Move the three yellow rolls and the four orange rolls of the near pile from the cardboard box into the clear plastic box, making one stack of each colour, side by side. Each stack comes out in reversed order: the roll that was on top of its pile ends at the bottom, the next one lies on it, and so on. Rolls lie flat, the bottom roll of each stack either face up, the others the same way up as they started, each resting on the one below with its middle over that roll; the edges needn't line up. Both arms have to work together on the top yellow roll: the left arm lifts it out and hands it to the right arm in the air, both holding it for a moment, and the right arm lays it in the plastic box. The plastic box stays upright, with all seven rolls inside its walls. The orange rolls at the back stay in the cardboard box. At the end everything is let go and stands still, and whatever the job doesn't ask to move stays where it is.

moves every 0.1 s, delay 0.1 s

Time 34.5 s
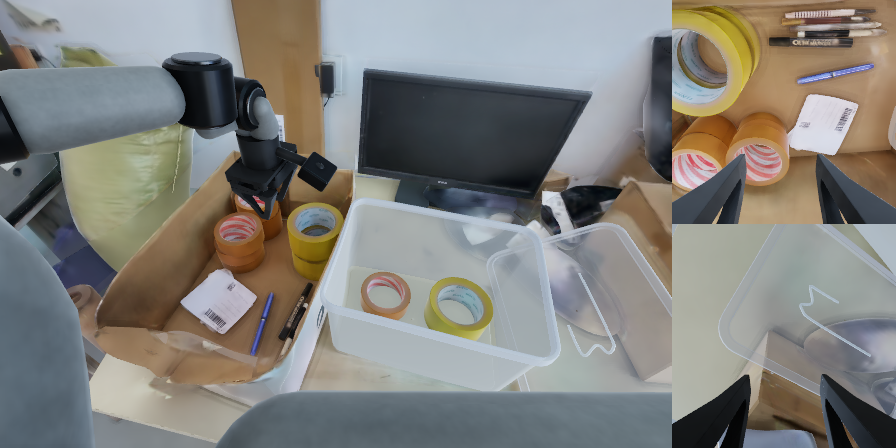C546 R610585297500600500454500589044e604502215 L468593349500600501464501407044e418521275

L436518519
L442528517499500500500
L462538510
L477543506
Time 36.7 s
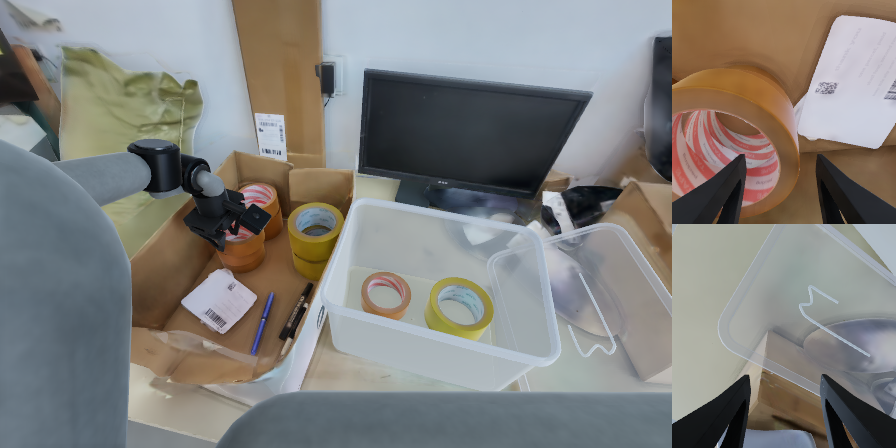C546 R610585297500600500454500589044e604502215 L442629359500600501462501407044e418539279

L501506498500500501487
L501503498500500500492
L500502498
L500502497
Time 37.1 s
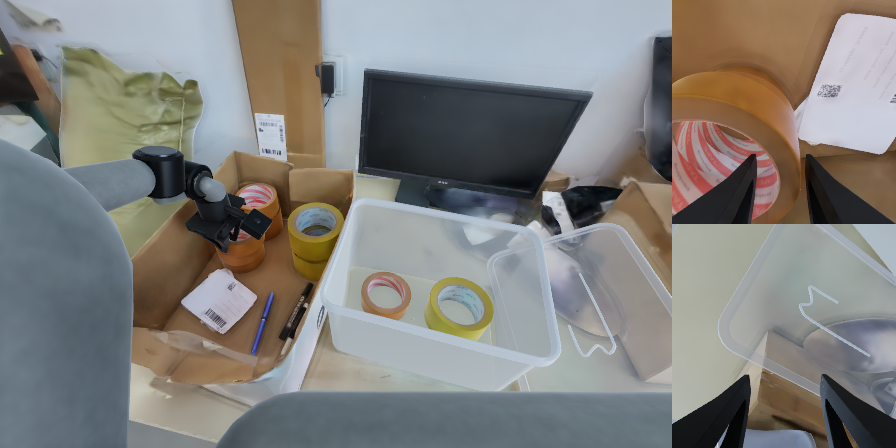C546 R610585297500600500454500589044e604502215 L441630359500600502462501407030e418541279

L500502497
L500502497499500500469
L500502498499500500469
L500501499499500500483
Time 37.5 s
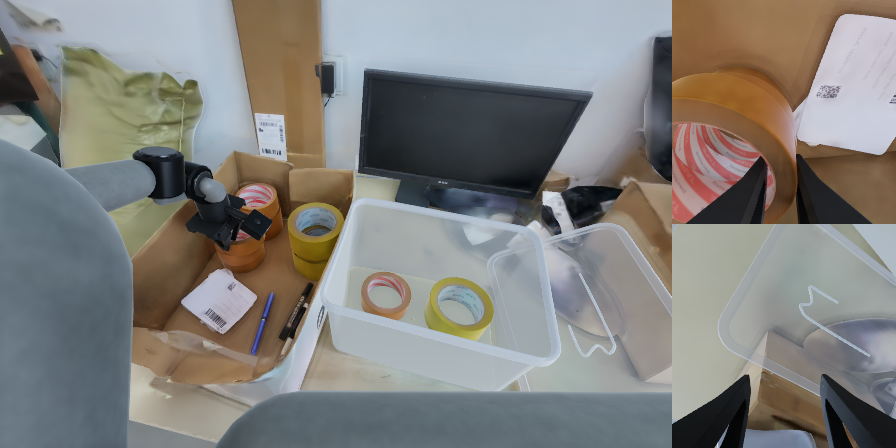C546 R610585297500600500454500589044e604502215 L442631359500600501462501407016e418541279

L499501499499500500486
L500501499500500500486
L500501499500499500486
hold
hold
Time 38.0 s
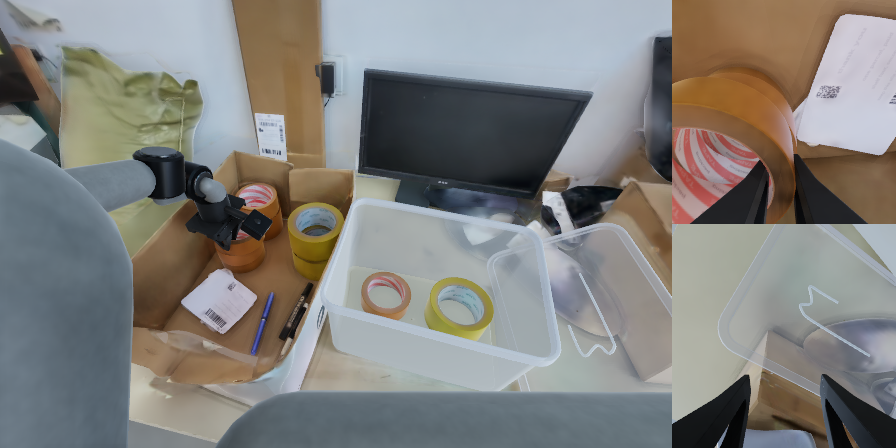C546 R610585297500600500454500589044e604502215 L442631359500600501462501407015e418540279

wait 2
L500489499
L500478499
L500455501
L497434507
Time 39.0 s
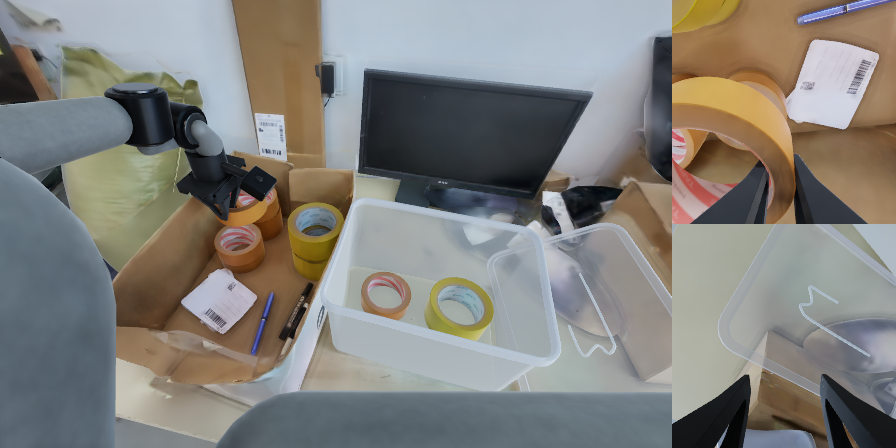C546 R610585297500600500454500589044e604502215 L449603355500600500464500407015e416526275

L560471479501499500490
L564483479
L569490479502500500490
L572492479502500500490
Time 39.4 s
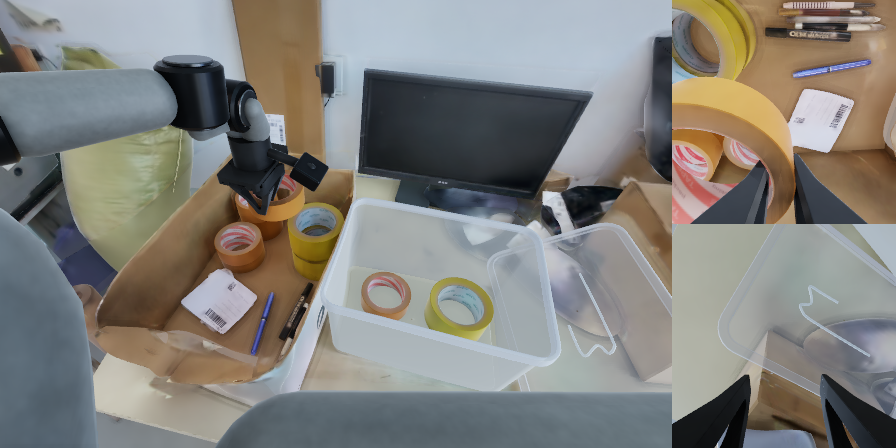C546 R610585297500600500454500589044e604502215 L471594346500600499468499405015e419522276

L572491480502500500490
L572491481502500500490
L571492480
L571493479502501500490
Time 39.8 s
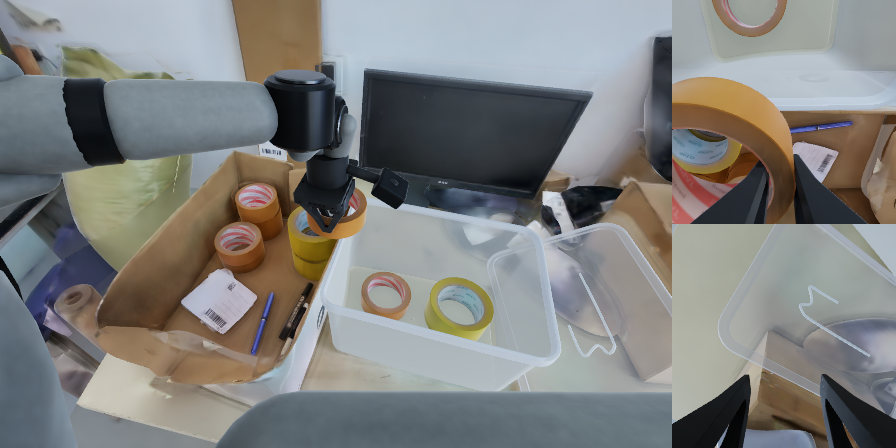C546 R610585297500600500454500589044e604502215 L498594336500600499472499404015e429525288

L560501482
L550510486502501499490
L527517495
L513519501e513509507
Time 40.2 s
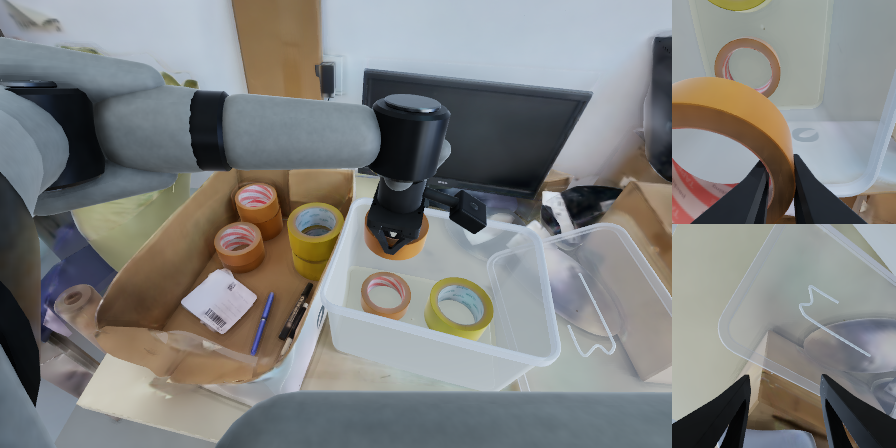C546 R610585297500600500454500589044e604502215 L519597328500600499471499404015e443529298

L505509503e506502503
L502500505
L504495505
L503494505
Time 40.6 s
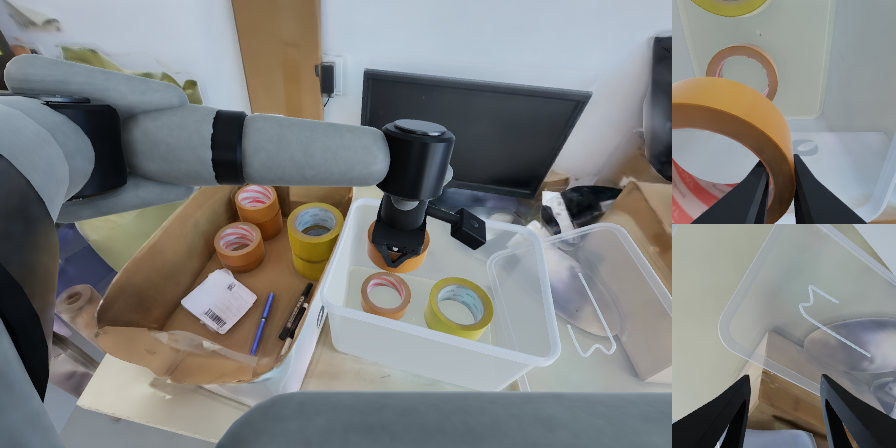C546 R610585297500600500454500589044e604502215 L520603327499600498472498404014e446532299

L503494505
L503494505
L503495504
L502497503
L501498502
hold
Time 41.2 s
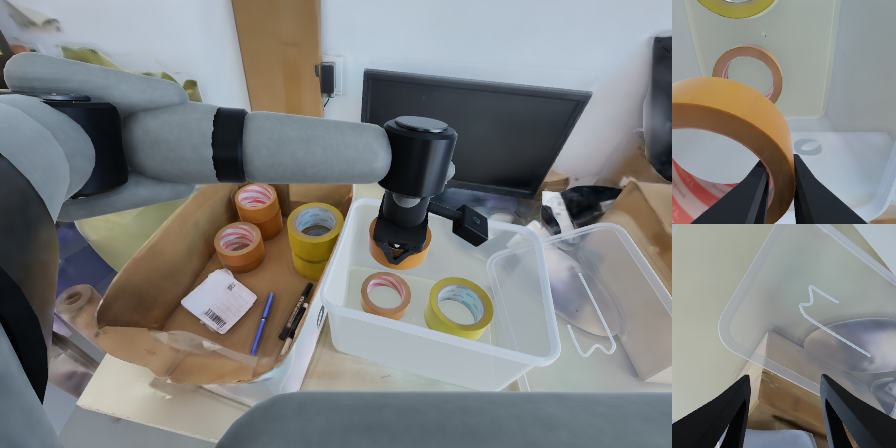C546 R610585297500600500454500589044e604502215 L520602328499600499472499404014e446532299

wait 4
L500512500
L500524500
L500543498
L498556495
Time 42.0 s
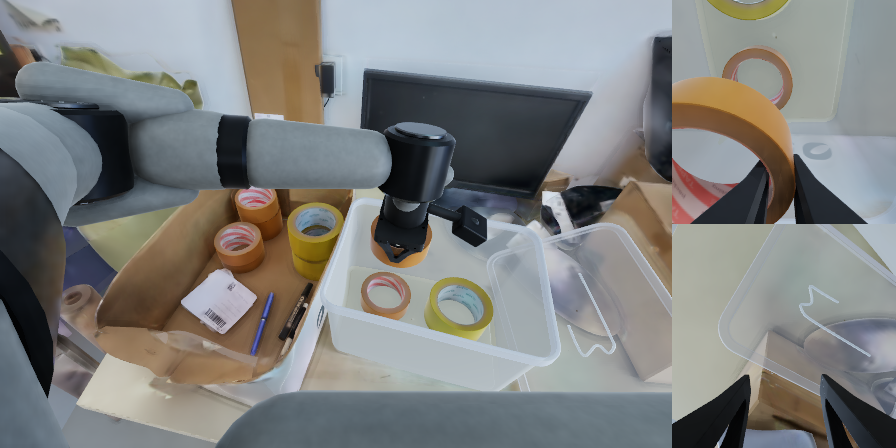C546 R610585297500600500454500589044e604502215 L521606330500600502472502404015e447535300

L499559494
L501556495
L501548495
L501541494
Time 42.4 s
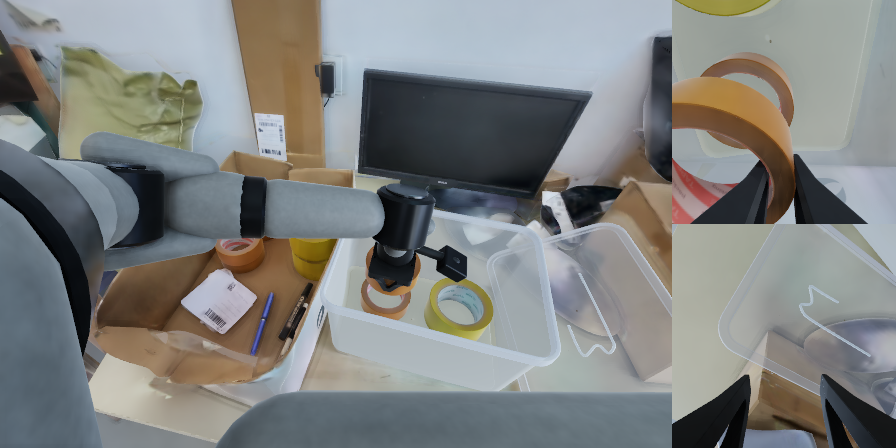C546 R610585297500600500454500589044e604502215 L521627330500600501472501404014e448547299

L501529495
L501521495
L501514495
L500511496
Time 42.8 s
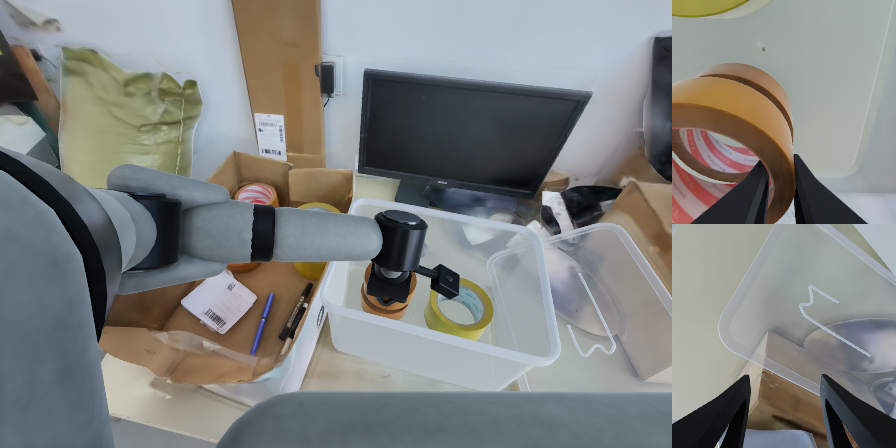C546 R610585297500600500454500589044e604502215 L521636330500600501472501404014e450554299

L500509496
L500509496
L500507496
L499506495
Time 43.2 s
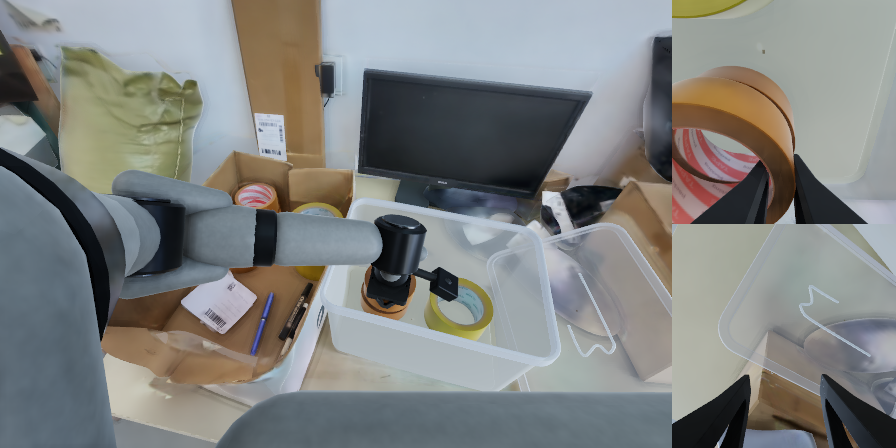C546 R610585297500600500454500589044e604502215 L521638330500600501472501404014e450555298

L499504496500500501531
L500503495500500501531
L500503495499500501526
L498503496499500501507
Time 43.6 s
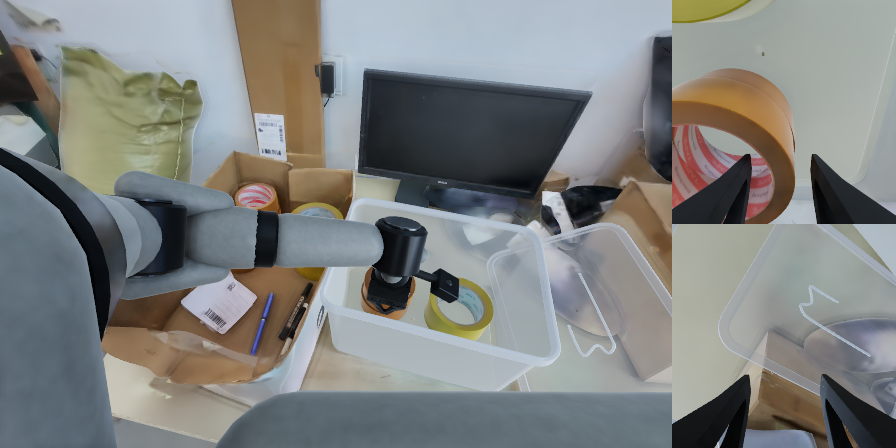C546 R610585297500600500454500589044e604502215 L521639330500600502472501404037e450555298

L498503496
L497504496
L498503496
L498502498
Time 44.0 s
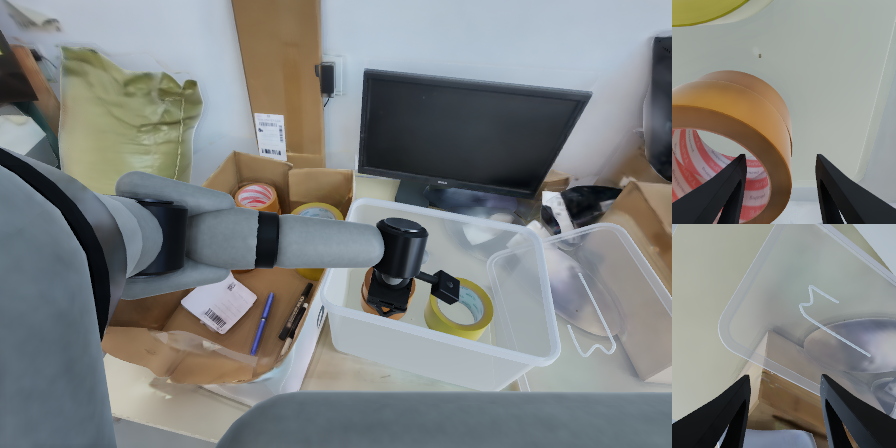C546 R610585297500600500454500589044e604502215 L521639329500600501471501404044e451555299

L499501499
L499501499
L499486499
L499472499
L501448501
L498436503
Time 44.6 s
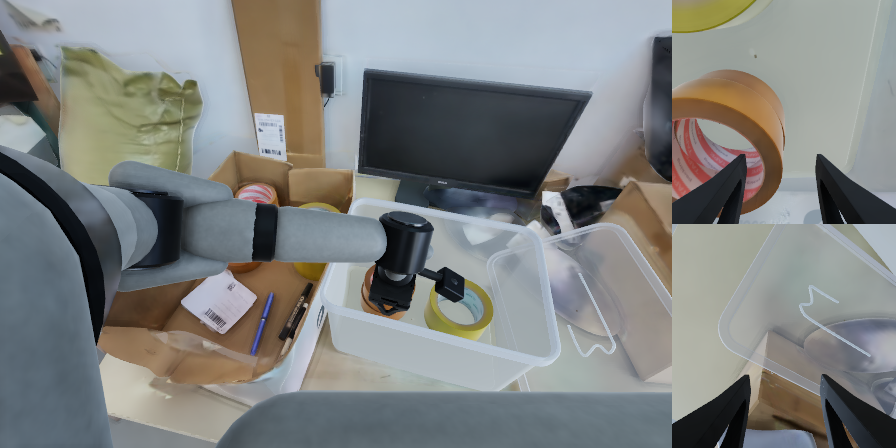C546 R610585297500600500454500589044e604502215 L522632327499600500471500404044e449551299

L492426511501506500500
L486426514501513500500
L469438524501520500500
L459449531501525500500
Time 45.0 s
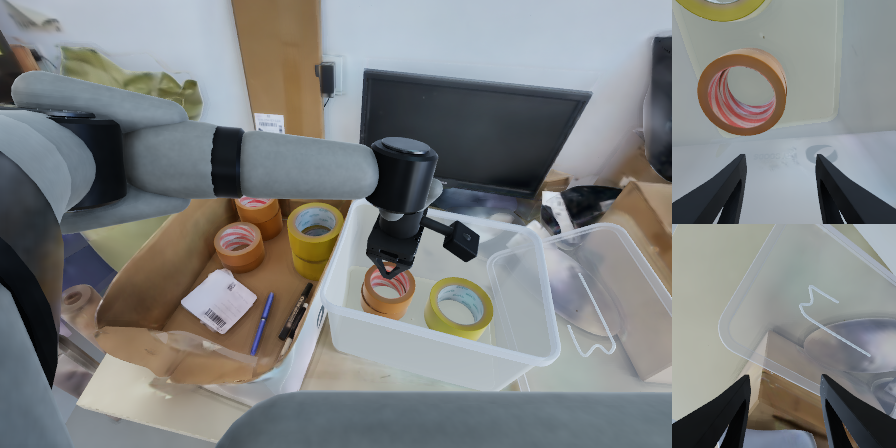C546 R610585297500600500454500589044e604502215 L519605331500600500457500409044e443533298

L447469536501526501500
L445483538501526502500
L444493538500525502500
L447499536499526501500
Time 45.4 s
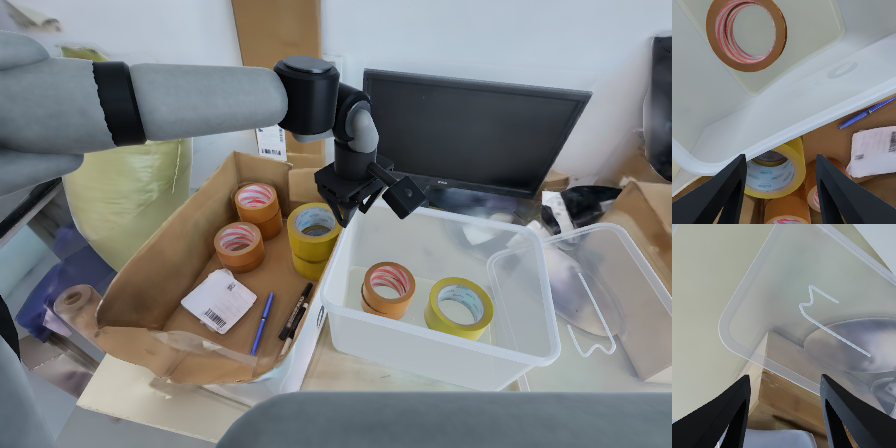C546 R610585297500600500454500589044e604502215 L502593345501600501426501433044e431523289

L447509535499527501500
L446516536499527501500e504514509
L458529527499523500500e510519514
L476536520500520499500
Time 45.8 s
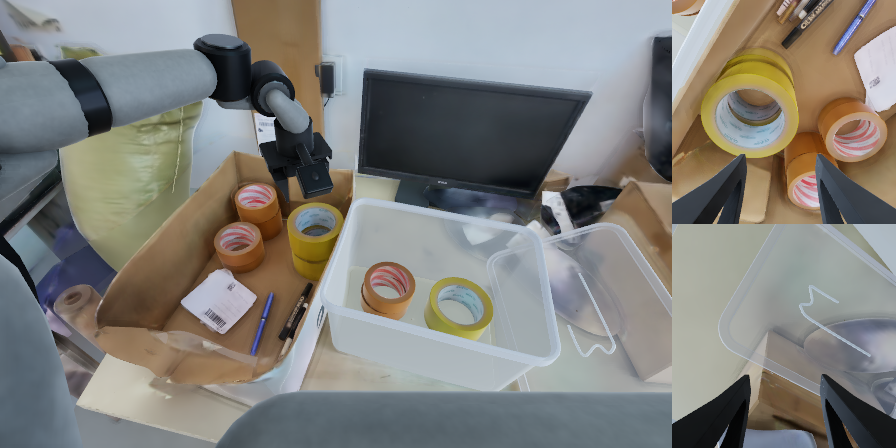C546 R610585297500600500454500589044e604502215 L478597360498600501406499465044e430527290

L496534508499515498500
L503529502499509498500
L505514500500505498500
L504503501
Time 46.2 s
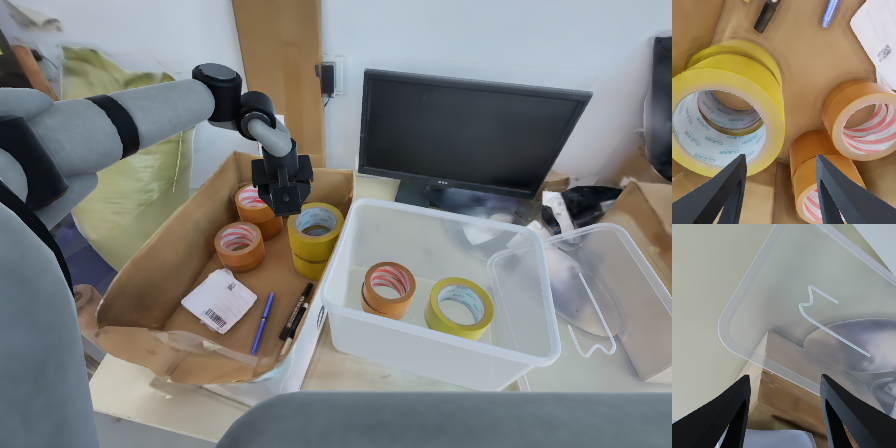C546 R610585297500600500454500589044e604502215 L474610363499600500402499481044e433535294

L502498501
L502497502
L502497501
L501498501
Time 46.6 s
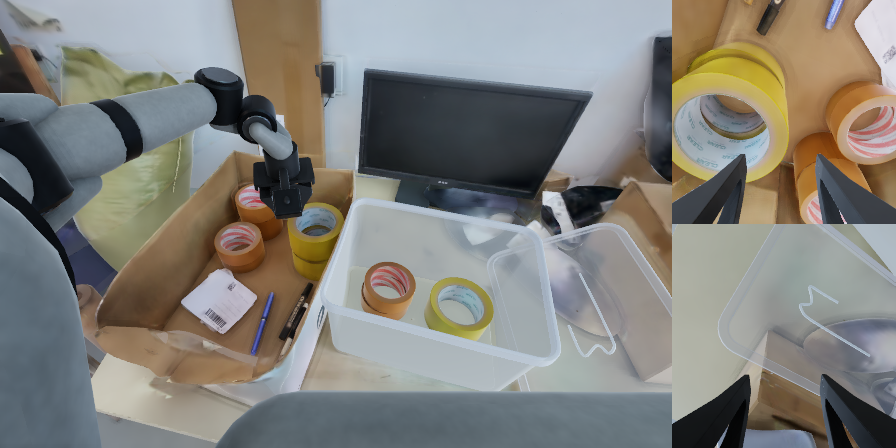C546 R610585297500600500454500589044e604502215 L475610363500600500402500482044e434536294

hold
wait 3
L500513505
L500526511
L501541508
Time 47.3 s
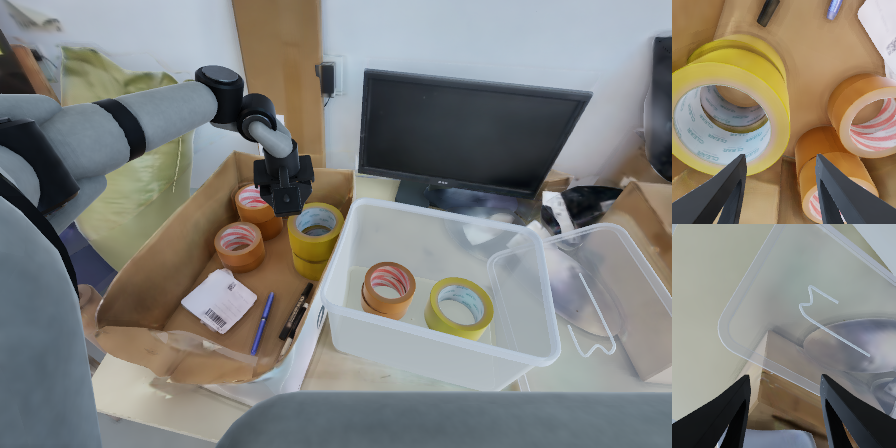C546 R610585297500600500454500589044e604502215 L474611366500600502402500483044e435537295

L503548502
L504539498
L503528497
L502514499499500500487
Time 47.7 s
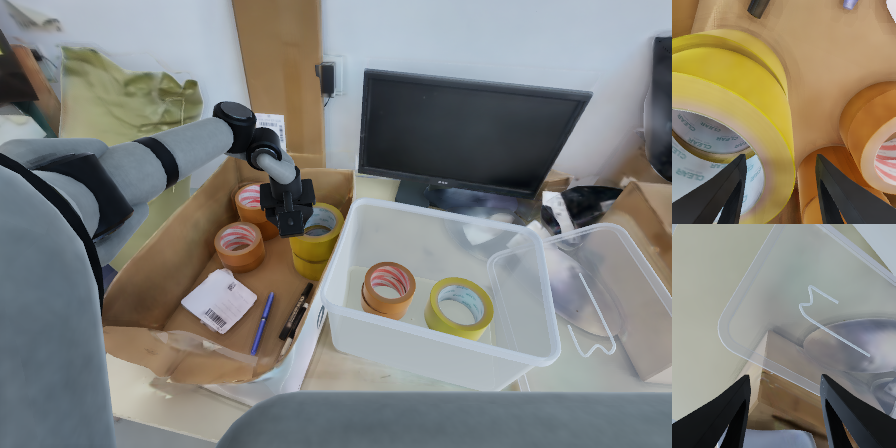C546 R610585297500600500454500589044e604502215 L474627368500600501402500483044e440546298

L501505500499500500487
L501501500500500500493
hold
hold
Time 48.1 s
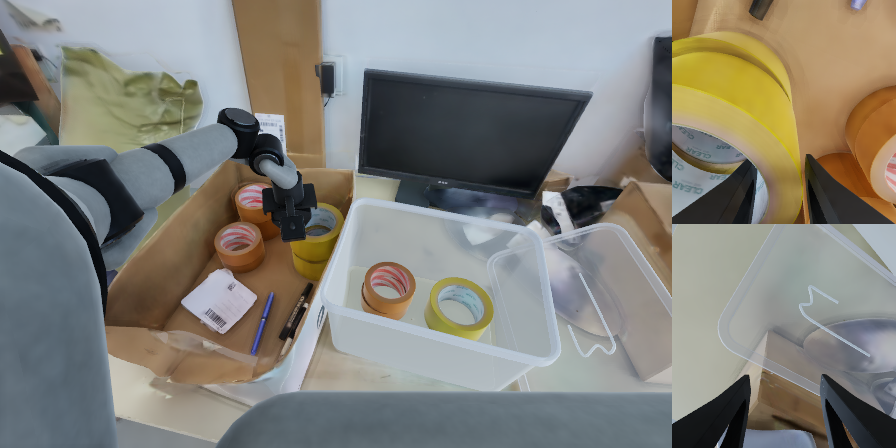C546 R610585297500600500454500589044e604502215 L475629368500600501401500483030e441548298

hold
L500501499500500500470
L500501500500500500470
L500501500500500500480
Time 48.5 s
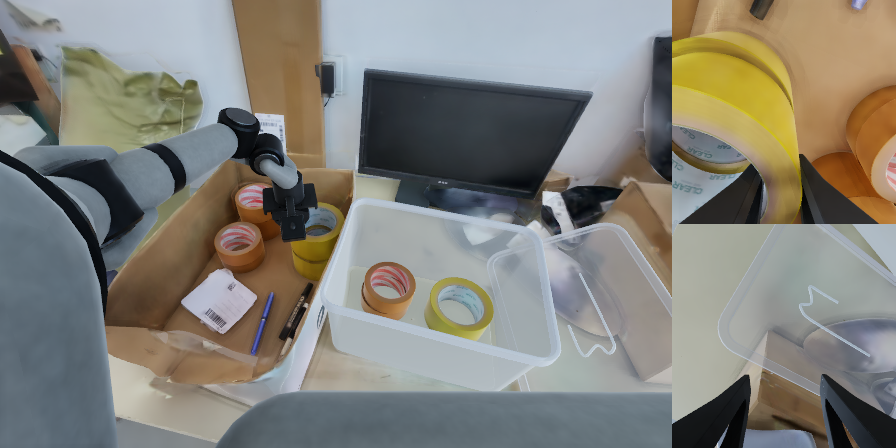C546 R610585297500600500454500589044e604502215 L475629368500600501401500483021e441548298

L499501499500500500480
L499501499500500500480
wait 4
L496490501
L491481503
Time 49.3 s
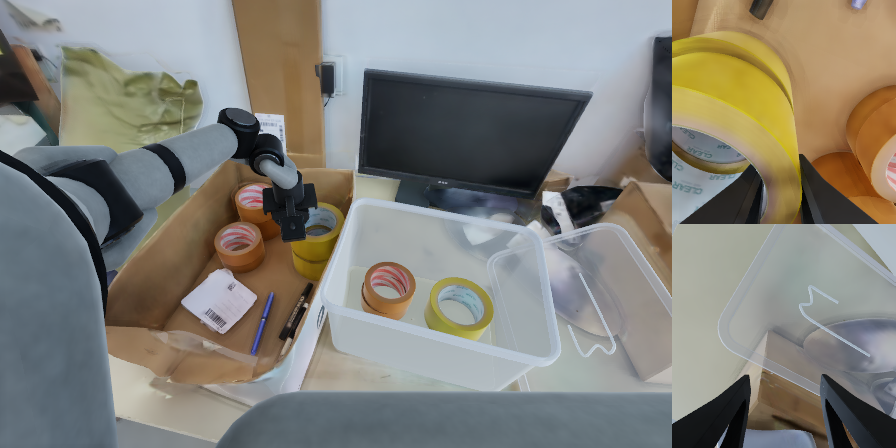C546 R610585297500600500454500589044e604502215 L475629368501600501401501483021e441547298

L486460505
L483440509
L487424511503504502490
L494421509502506502490
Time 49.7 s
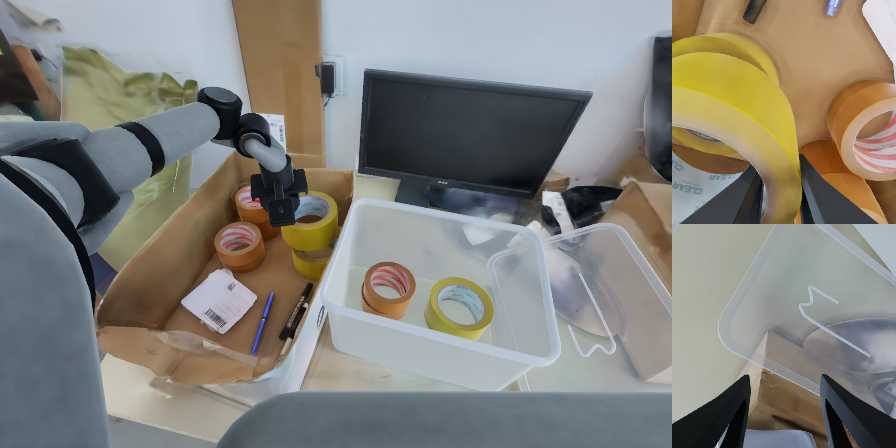C546 R610585297500600500454500589044e604502215 L471616367501600498401501483021e438540297

L509432500502507501490
L519444495502507501490
L538462484502509501490
L549474479502509501490
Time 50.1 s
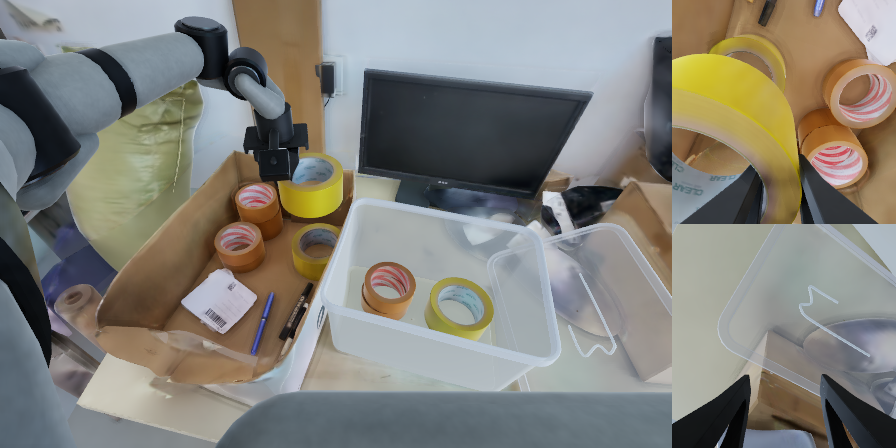C546 R610585297500600500454500589044e604502215 L475594366501600499400501491021e438527296

L560484473501511501490
L561490474501510501490e515484503
L563491474502511501490e520486506
L567488474502512499490
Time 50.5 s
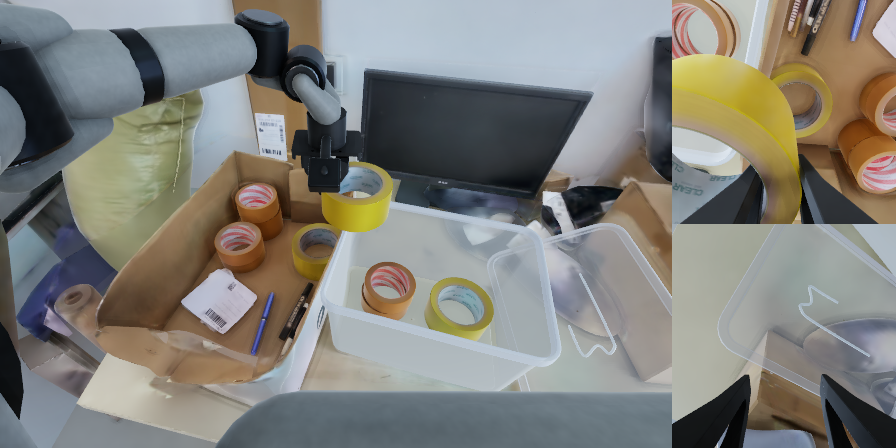C546 R610585297500600500454500589044e604502215 L497592354499600499400499504021e441523296

L569489473501511498490
L567492472501510500490
L565494470501510501490
L564494470501510501490
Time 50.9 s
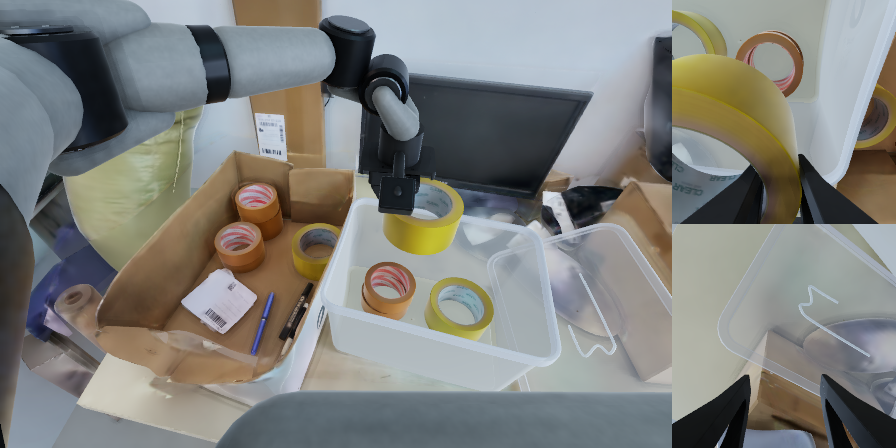C546 R610585297500600500454500589044e604502215 L522591343501600499401501517021e451522300

L556498474501509500490e536494508
L547504478501507500490e534495505
L529508489502504500490
L516512496
